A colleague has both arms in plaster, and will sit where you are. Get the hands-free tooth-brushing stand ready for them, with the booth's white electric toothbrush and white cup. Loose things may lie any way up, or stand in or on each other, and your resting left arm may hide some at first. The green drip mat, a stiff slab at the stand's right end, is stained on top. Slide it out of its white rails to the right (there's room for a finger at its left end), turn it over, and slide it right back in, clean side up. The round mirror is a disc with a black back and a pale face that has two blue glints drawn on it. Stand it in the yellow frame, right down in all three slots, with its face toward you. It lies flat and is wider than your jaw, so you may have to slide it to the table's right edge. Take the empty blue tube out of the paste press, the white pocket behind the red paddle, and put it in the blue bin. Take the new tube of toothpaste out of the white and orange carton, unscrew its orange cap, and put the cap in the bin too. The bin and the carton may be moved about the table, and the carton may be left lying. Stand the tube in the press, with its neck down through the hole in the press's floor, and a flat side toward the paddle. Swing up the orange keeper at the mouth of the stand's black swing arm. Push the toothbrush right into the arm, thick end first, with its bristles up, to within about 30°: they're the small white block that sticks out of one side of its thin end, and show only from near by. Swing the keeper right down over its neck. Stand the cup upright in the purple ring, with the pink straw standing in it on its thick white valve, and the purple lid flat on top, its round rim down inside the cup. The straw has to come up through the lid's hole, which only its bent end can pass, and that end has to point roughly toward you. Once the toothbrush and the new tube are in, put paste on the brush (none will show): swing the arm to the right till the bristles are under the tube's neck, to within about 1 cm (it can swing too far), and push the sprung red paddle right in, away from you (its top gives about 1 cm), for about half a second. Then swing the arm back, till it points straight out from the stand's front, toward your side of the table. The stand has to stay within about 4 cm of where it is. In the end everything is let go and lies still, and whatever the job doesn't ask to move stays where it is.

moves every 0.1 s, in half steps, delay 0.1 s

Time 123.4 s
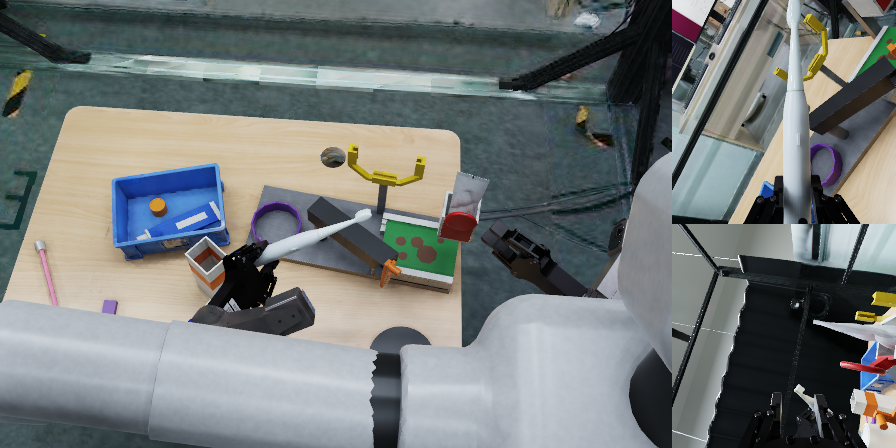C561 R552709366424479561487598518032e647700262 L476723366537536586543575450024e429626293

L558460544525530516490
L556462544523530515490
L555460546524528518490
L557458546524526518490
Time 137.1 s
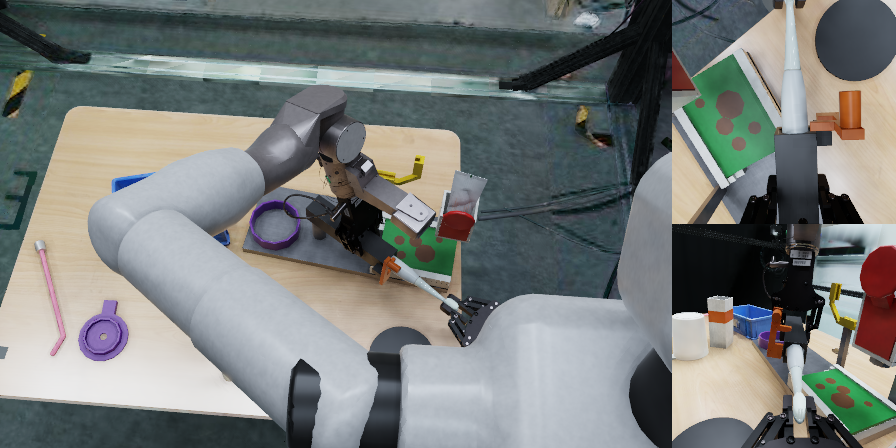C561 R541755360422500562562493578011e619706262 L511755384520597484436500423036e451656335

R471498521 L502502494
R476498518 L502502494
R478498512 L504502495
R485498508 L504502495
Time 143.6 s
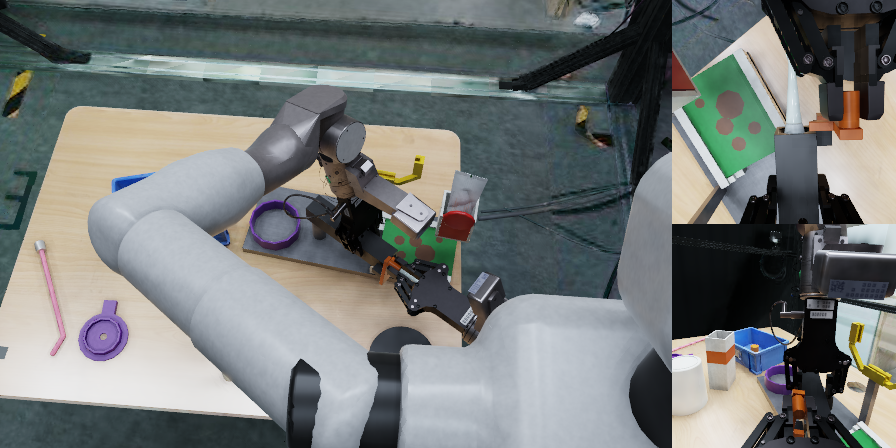C561 R520739368422500563562496578011e620708271 L511755384520597484436500423036e451656335

R512504514470500522490 L502502494
R512506514470500522490 L504502495
R512508514470500522490e509500513 L504502495
R512510514470500522490e511500514 L502502494
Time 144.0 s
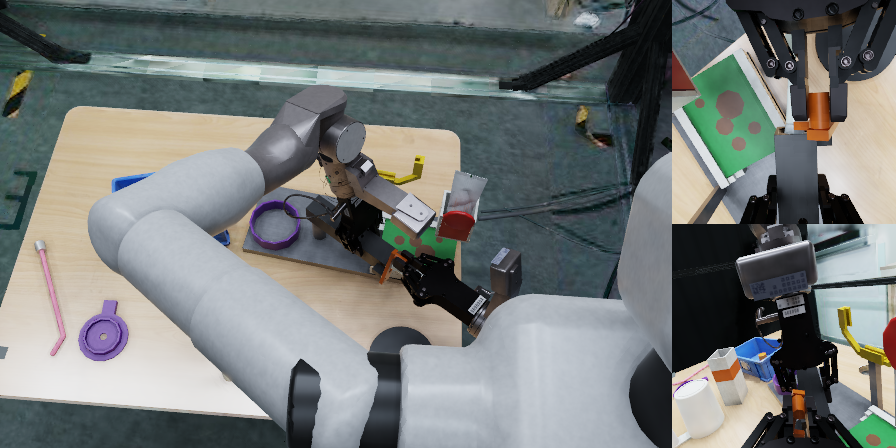C561 R523739371422500563560527575011e620708272 L511755384520597484436500423036e451656335

R511510512473500521490 L504502495
R511512512471500521490 L504502495
R511514512470500522490 L502502494
R511516512470500522490 L504502495
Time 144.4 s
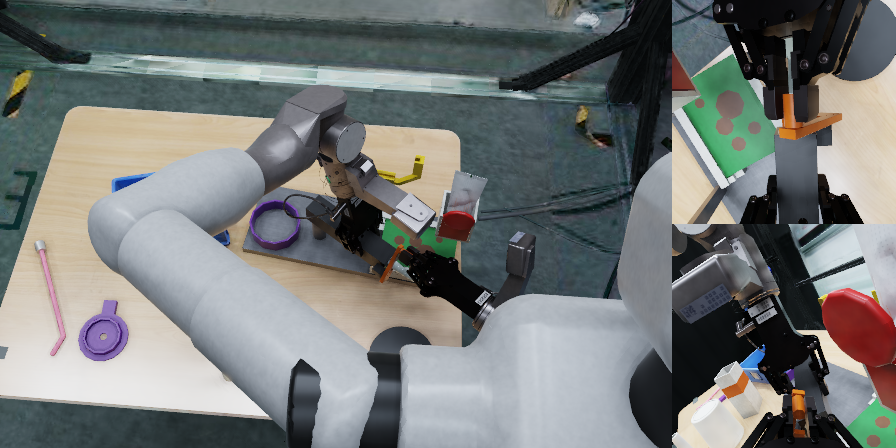C561 R525741374422500563554552567011e620708274 L511755384520597484436500423036e451656335

R509516511470500522490e504500514 L504502495
R509518511470500522490e506500516 L502502494
R508518509473498521490 L504502495
R508520509470498522490 L504502495
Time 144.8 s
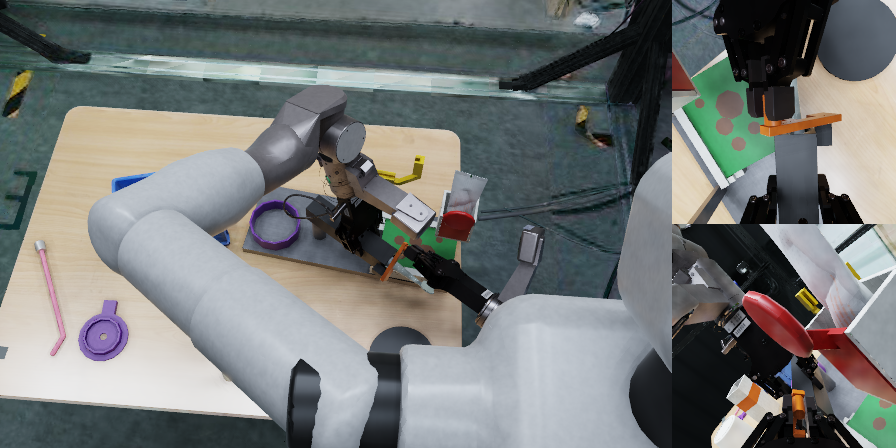C561 R527743377423499563544571555011e620708275 L511755384520597484436500423036e451656335

R506522508470500522490 L504502495
R507522506470500522490 L504502495
R505524506470500522490e500500513 L504502495
R502516501482500511490e509500513 L504502495
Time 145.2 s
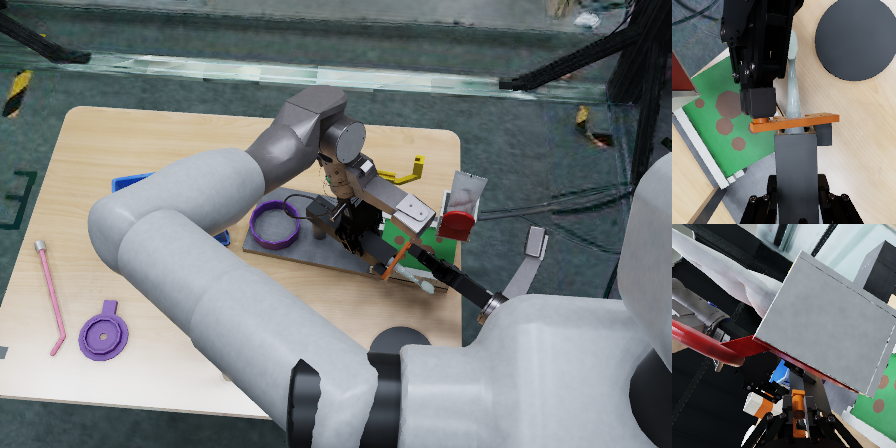C561 R529747379423499563528589535011e618708277 L511755384520597484436500423036e451656335

R500514500485498508490 L504502495
R500518500479498515490 L504502495
R500518500481498515490 L504502495
R501516498481500513490 L504502495
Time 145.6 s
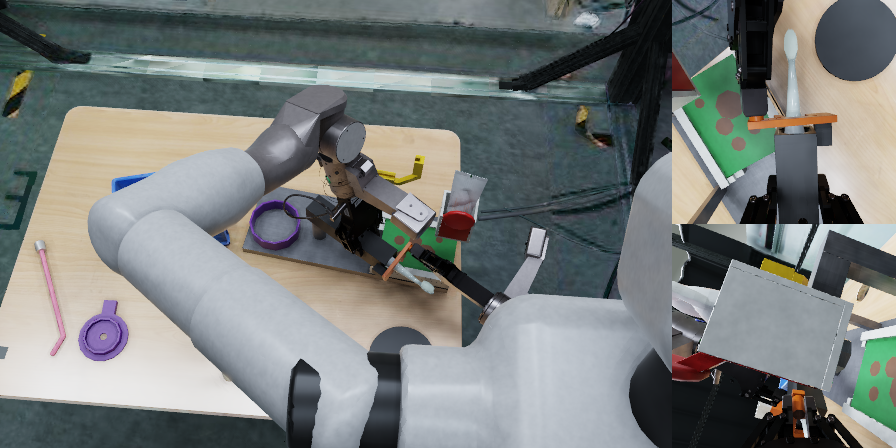C561 R530749380422499563518596523011e618708279 L511755384520597484436500423036e451656335

R501518498479500515490 L504502495
R499518498479500515490e504500514 L504502495
R499512498489498507490e509500513 L504502495
R497506497 L504502495
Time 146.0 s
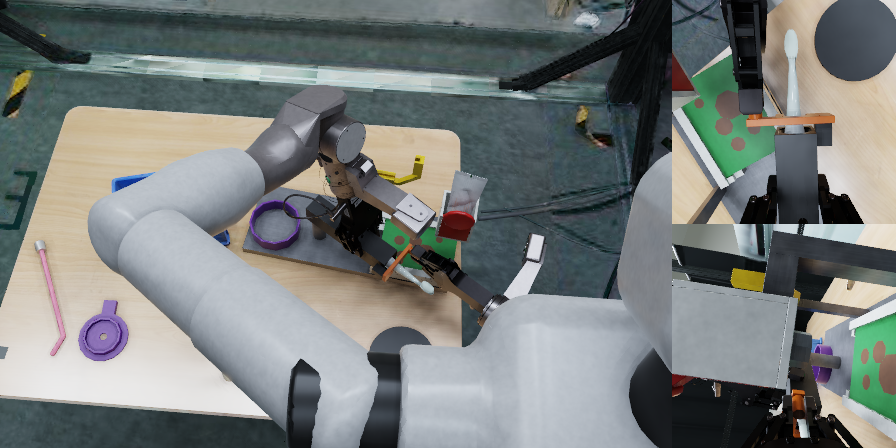C561 R530752380423499564508599510011e617708280 L511755384520597484436500423036e451656335

R497504497 L504502495
R497504495 L504502495
R497504495 L503502497
R497504497 L503502497
R497504497 L504502495
R497504495 L504502495
R497504495 L503502497
R497506497 L503502497
R497504497 L504502495
R497504495 L504502495
R497504495 L503502497
R497504497498500499514 L503502497500500500514
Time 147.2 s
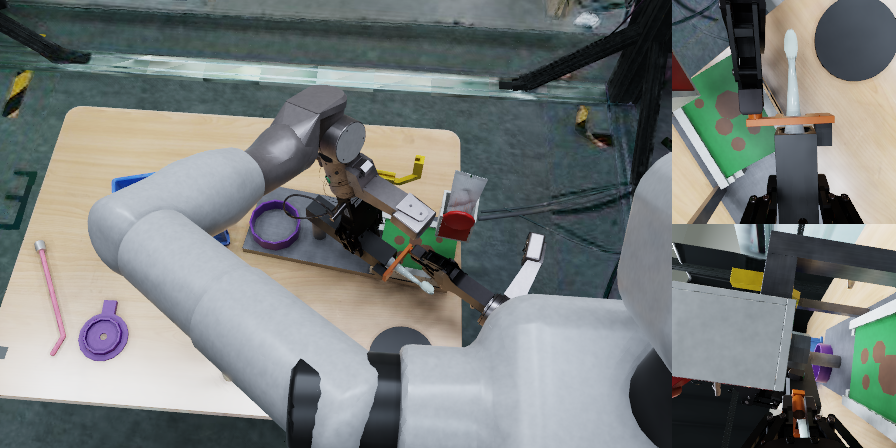C561 R530752380422499563508599511011e618708281 L511755384520597484436500423036e451656335

R497504497498500499512 L504502495
R497504495498500499509 L498500499499500502496
R499504496 L494498505499500502490
L494498505500500500494
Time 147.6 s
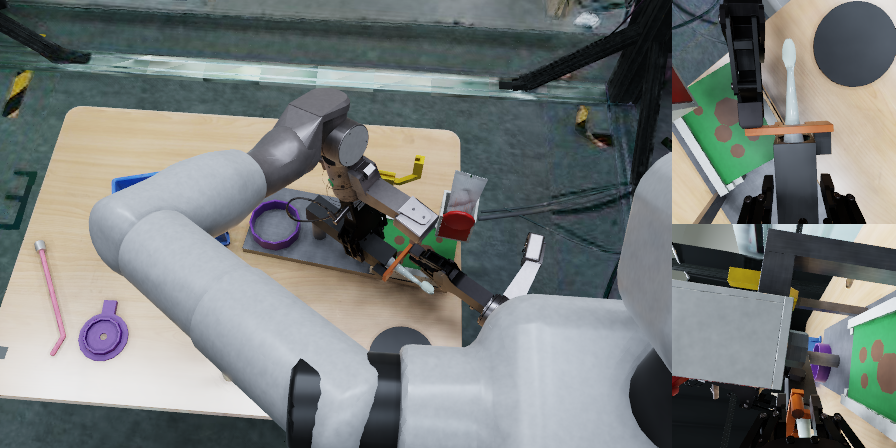C561 R530752380422500563508599510022e618708281 L513755382520596483435500424041e451656336

L494498505
L494498507
L492498506
R523496480 L494498507
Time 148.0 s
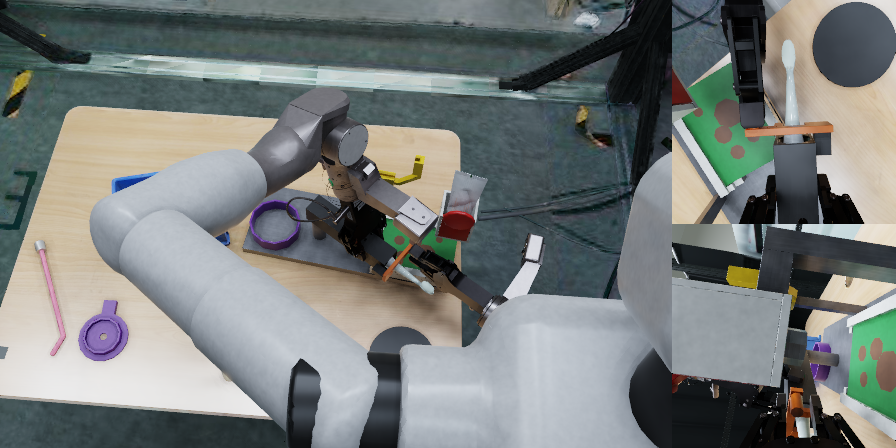C561 R530752380422500563508599510022e618708280 L513755382520596483435500424038e452656336

R545492461 L494498505
R538500470 L494498505
R522476482500500500493 L494498505
R516442488500502500493 L494498505e500484506
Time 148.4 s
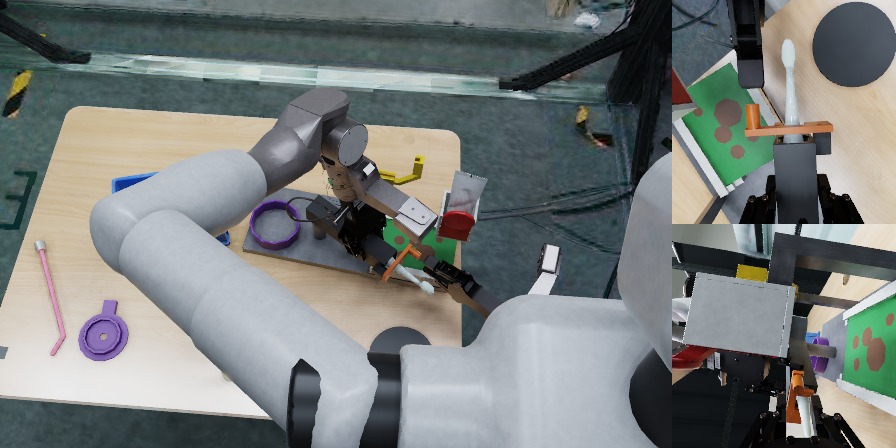C561 R535751374422500563508599510021e623708274 L513755382520596483435500424038e452656336

R520428487 L494498505e502482509
R512456489 L492496506
R512456495501510504493 L496498505
R515442500500520506493 L496498505
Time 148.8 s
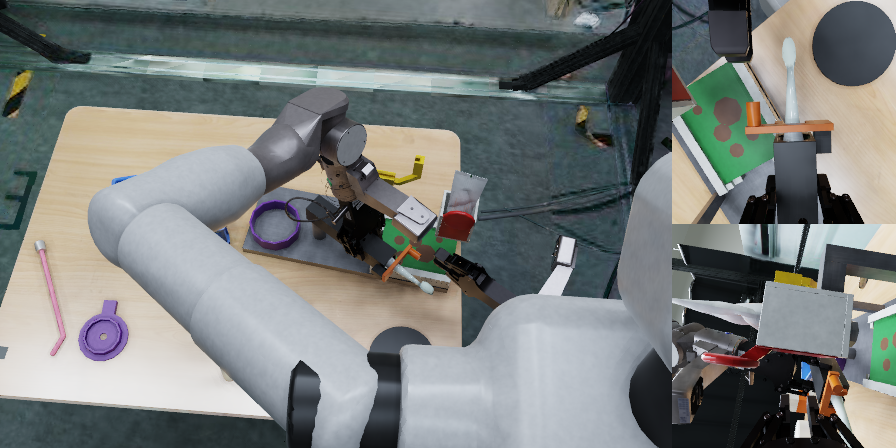C561 R538740373423500564508599510014e627706267 L512755382521596483435500424038e452654336

R513432498500522506500 L496498505
R513432498498528508492 L496498505
R515430500500532508492 L497498503e502486507
R505452497500522506500 L497498503e503484509
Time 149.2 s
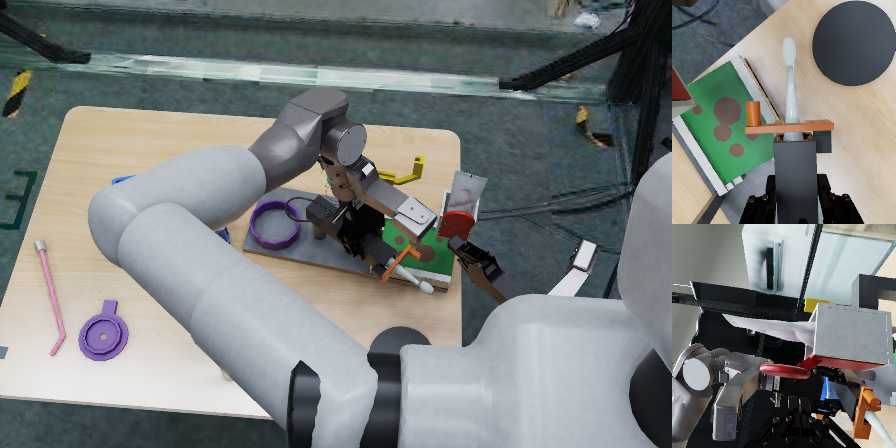C561 R542727373437498577507599509001e625705258 L512755382521596483436500424038e452654337

R499480496499508504500 L499498518500486500500
R499498498 L505498531499472498500
Re514502508 L506498537499466498500
Re517502511 L509496540499466496500
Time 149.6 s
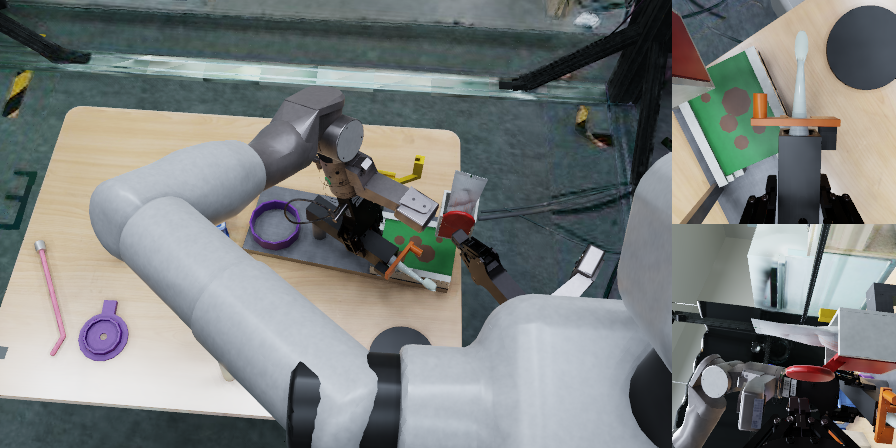C561 R542722373442496581505600508000e622704253 L512756384522596483443499418038e452653338

L506494529501480496500
L503494526501482496500
L505494526499478496500
L504494528501478496500
